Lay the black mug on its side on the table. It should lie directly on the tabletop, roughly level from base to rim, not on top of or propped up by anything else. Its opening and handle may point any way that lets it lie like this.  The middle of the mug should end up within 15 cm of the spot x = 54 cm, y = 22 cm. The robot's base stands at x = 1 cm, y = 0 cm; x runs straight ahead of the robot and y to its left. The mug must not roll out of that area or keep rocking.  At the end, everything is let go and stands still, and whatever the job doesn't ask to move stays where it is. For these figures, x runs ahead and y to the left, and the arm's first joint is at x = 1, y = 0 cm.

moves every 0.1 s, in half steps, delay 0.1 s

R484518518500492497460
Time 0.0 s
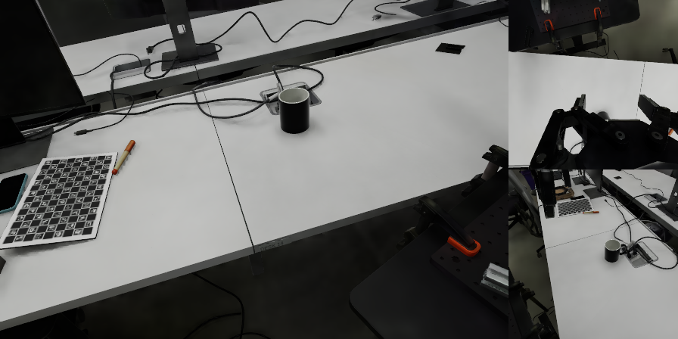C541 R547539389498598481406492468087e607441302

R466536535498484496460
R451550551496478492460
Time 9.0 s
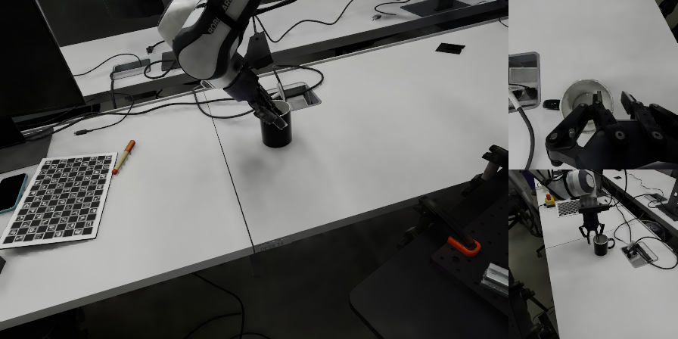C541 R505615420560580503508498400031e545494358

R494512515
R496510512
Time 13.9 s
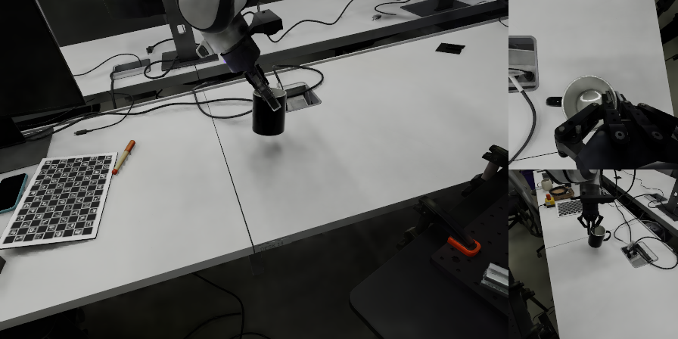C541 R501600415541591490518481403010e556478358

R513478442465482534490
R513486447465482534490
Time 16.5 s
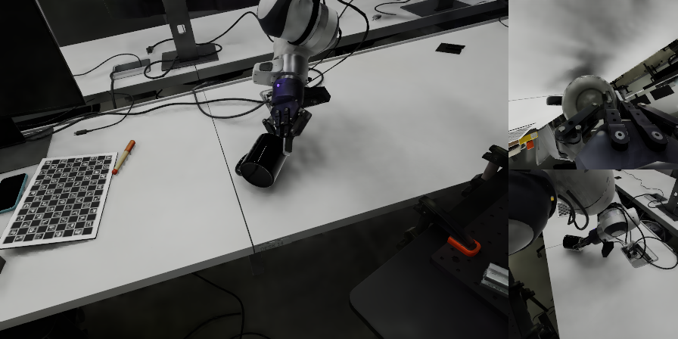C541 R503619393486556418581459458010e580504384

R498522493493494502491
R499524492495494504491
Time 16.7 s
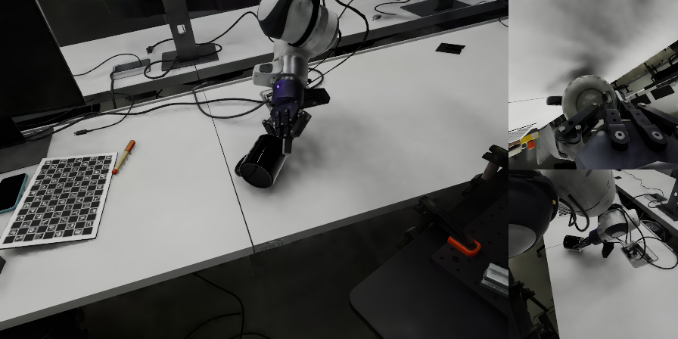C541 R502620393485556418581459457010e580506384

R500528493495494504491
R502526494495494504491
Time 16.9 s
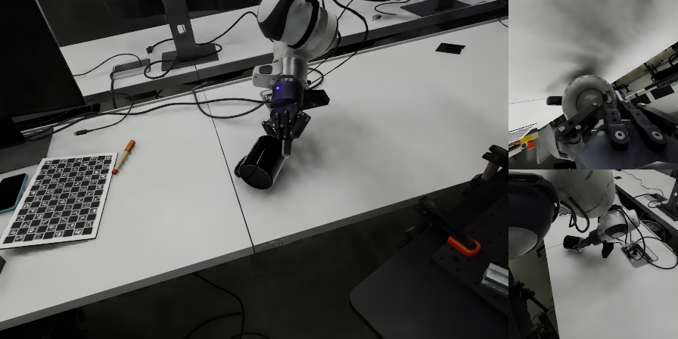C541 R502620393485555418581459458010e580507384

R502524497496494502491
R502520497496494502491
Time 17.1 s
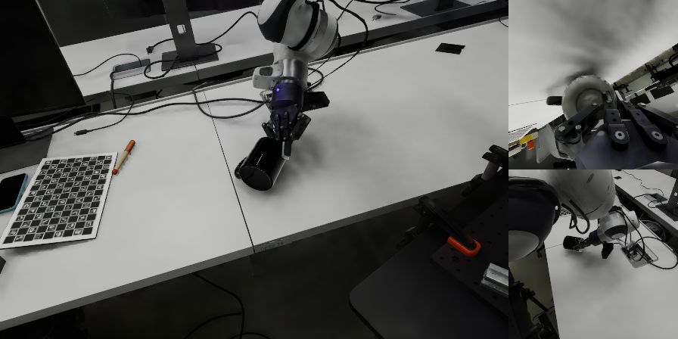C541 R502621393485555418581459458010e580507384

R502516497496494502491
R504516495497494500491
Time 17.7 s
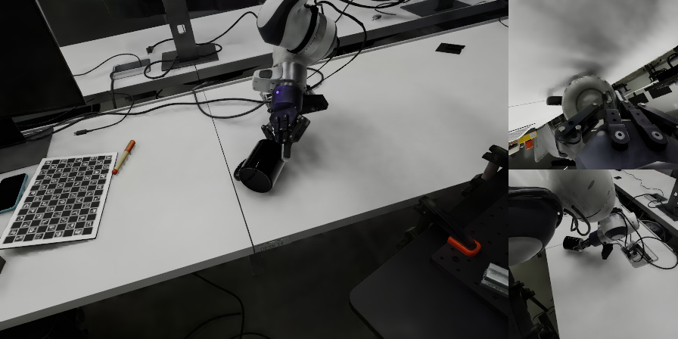C541 R502622392486553417582460460010e579510385

R504510501
R506508502
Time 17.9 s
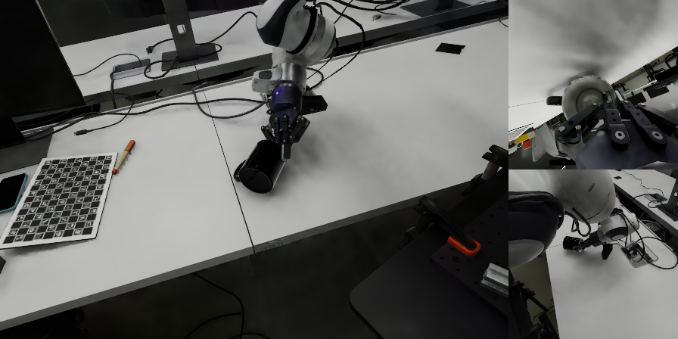C541 R502622392486552416583460461010e578511385

R504508501
R504508501
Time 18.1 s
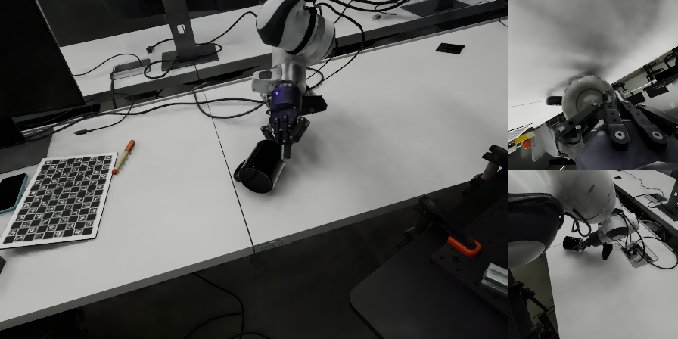C541 R502622392486552416583460461010e578511385

R504508501
R504508501
R504508501
R504508501502500497530
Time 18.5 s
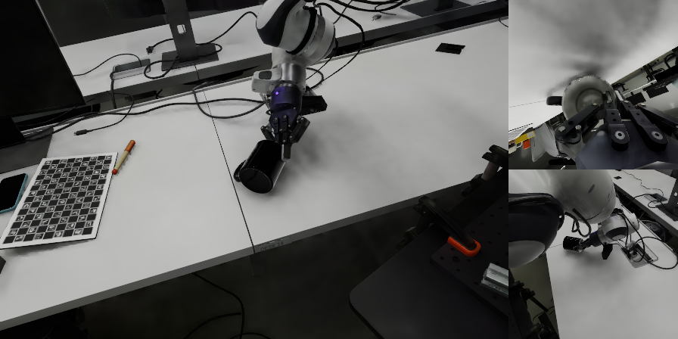C541 R502622392486552416583460461010e578511385

R504508501502500497530
R504508501502500497529
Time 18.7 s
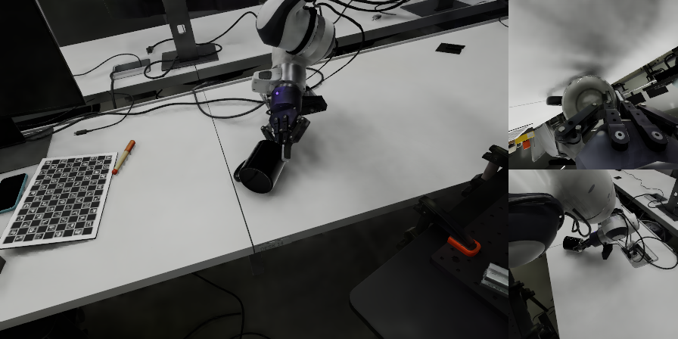C541 R503624392488553416583459462020e578511385

R493498500500502500519
R489492502500504503510
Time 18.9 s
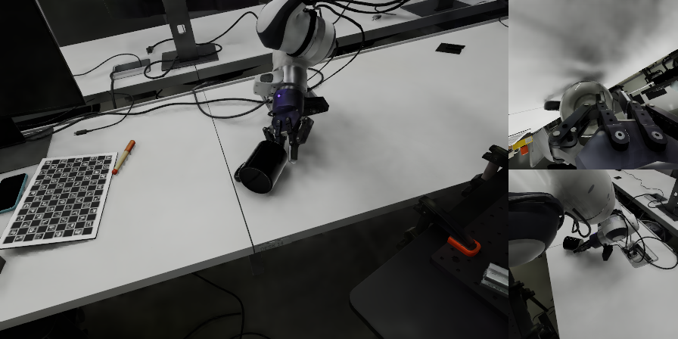C541 R504625392489554416583458462039e578511385

R489490502
R492490501
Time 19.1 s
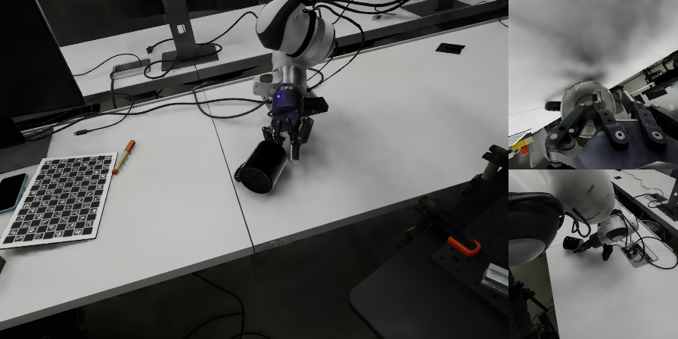C541 R503625392488554417583459462039e577511384

R493488500
R494488498
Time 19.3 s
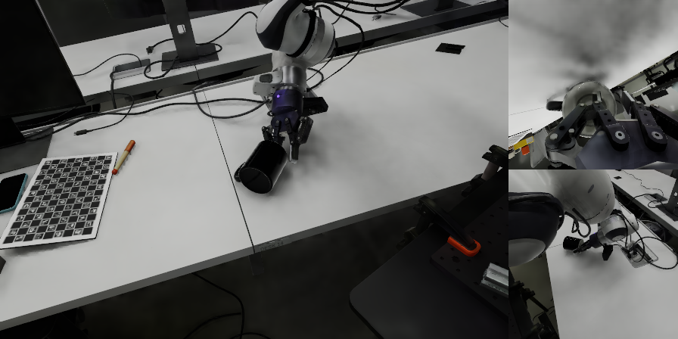C541 R503625392488554417583459461039e577511384

R497488498
R498490499
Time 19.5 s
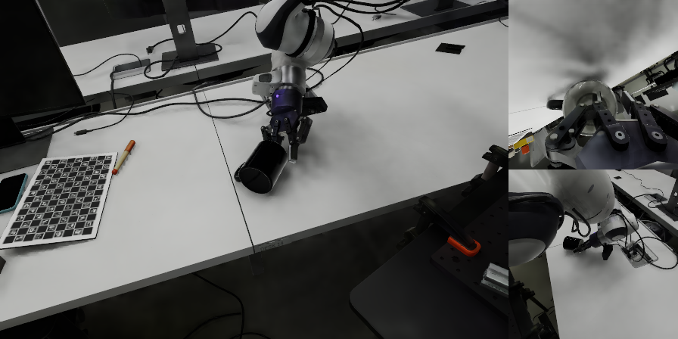C541 R502624392488554417583460461039e578511385

R501492498
R511486526
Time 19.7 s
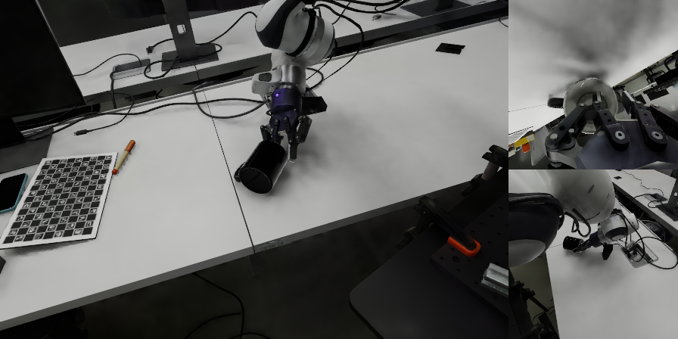C541 R502624393487554417583460461039e578511385

R520478550
R523474562
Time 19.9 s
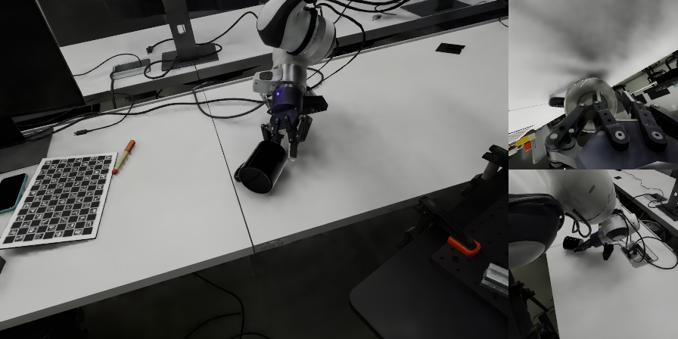C541 R502623394486554417583460460039e578511385

R529454574
R531442581
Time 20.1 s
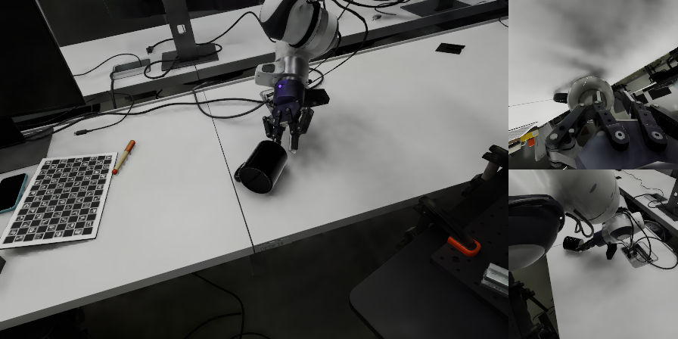C541 R504620399485554417582461459039e579511385

R528420566498496496500
R521402548498496496500
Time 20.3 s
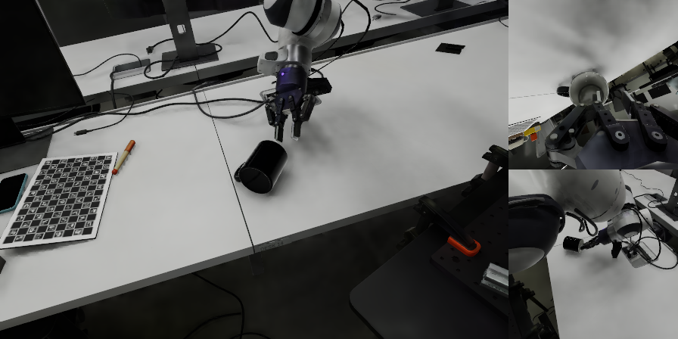C541 R506613406484554417582461459039e580511385

R514428525498496496500
R507454508498496496500
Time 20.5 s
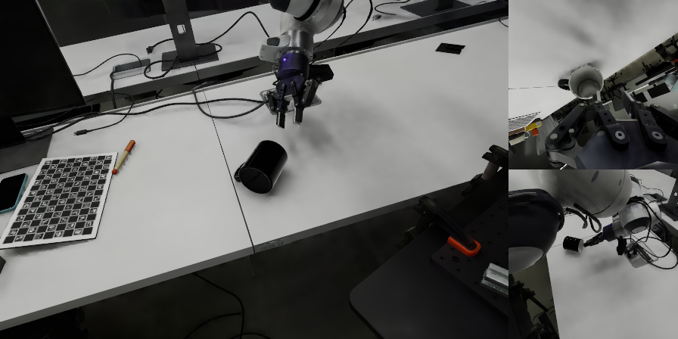C541 R507607410485554417583461459039e581509385

R504480498498496496500
R503496492495498496500
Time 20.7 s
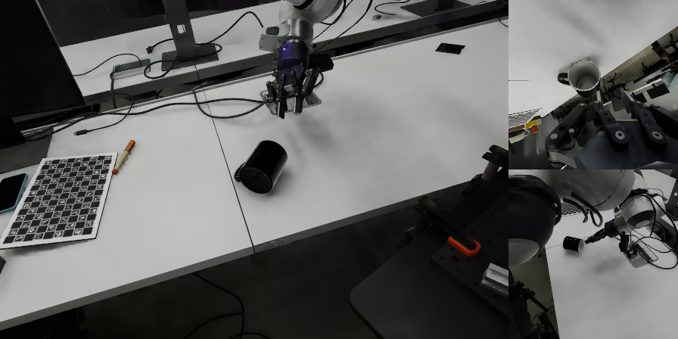C541 R507604410485555418583461459039e581507385

R504502491495498496500
R504502491495498496500
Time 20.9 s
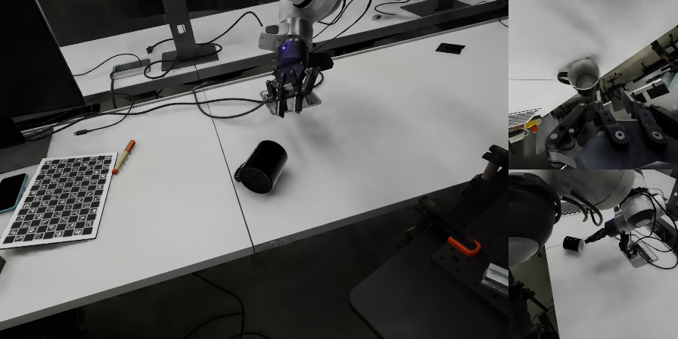C541 R507604410485554417583461459039e581507385

R502504494
R502506497
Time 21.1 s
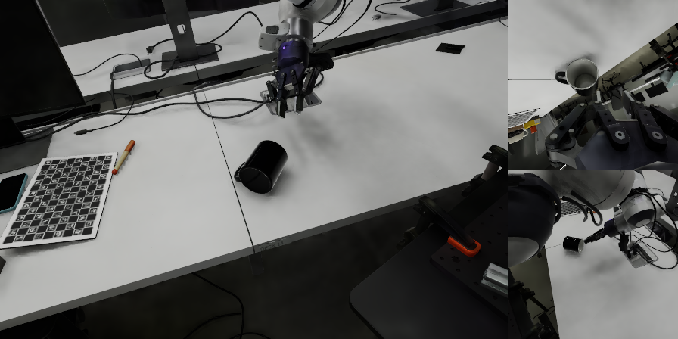C541 R508604410486554417583460460039e581507385

R500506500
R499506502
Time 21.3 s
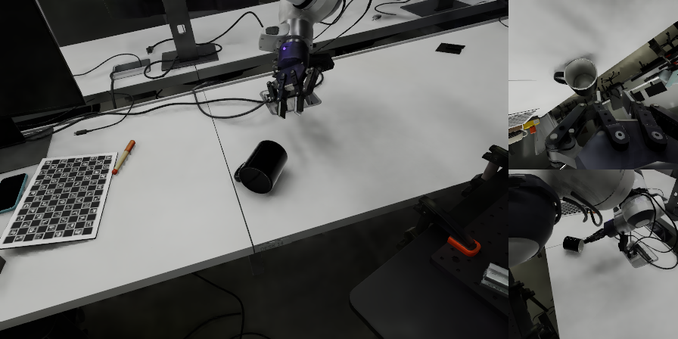C541 R508604409486553416582459461039e581508385

R499504504
R499502504
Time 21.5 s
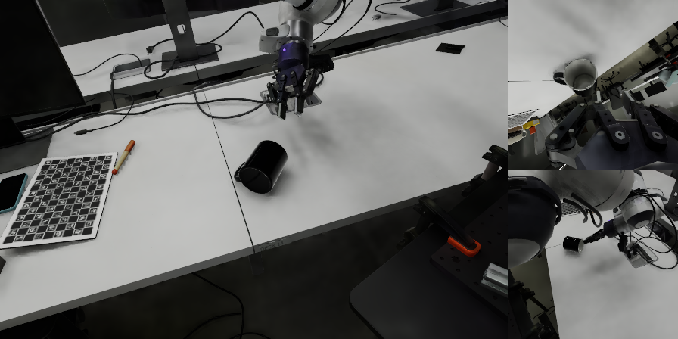C541 R508604409486553416582459461039e581508385

R499500504
hold
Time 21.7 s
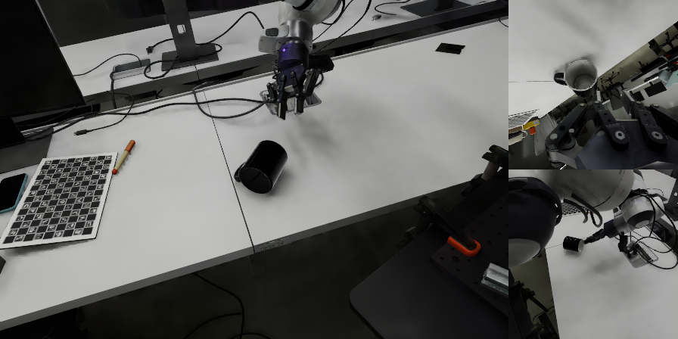C541 R508604409487553416582459461039e580508385

hold
hold
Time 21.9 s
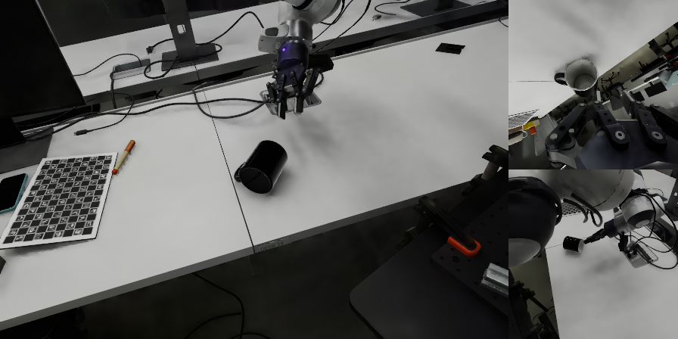C541 R508604409487553416582459461039e580508385

hold
hold
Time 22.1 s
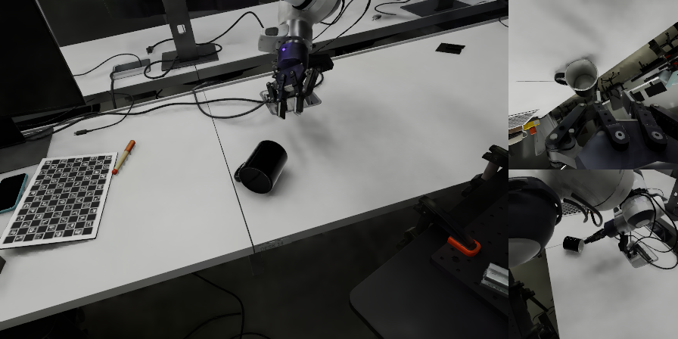C541 R508604409487553416582459461039e580508385

hold
hold
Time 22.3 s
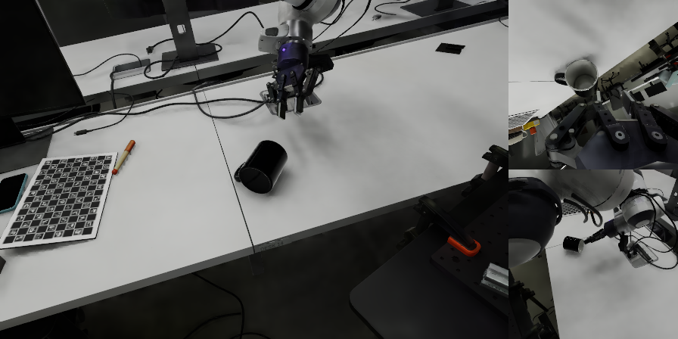C541 R508604409487553416582459461039e580508385

hold
hold
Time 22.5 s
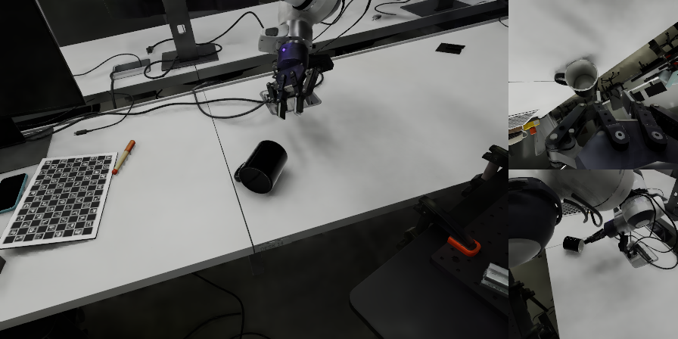C541 R508604409487553416582459461039e580508385

hold
hold
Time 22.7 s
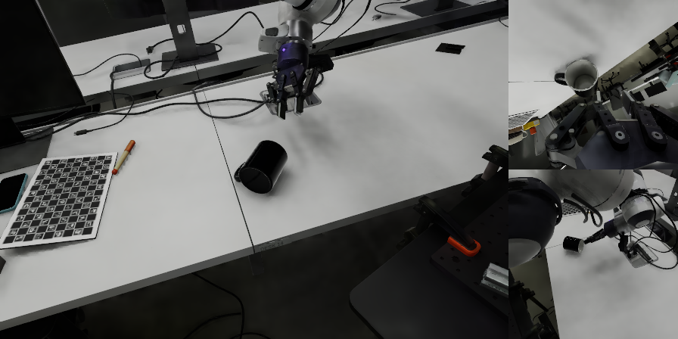C541 R508604409487553416582459461039e580508385

hold
hold
